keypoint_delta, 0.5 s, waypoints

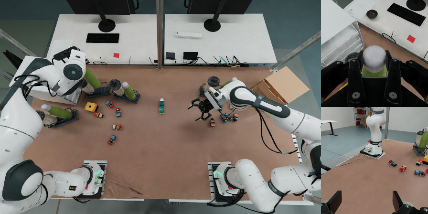R 213 843 214, -80 38 -46, -49 0 87, 88. L -522 719 514, -44 68 59, 81 2 59, 42. Camera 1168, 1 95 30, 100 -1 0

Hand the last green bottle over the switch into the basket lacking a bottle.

R498499501499498499499498499 L487572524470498480534501527
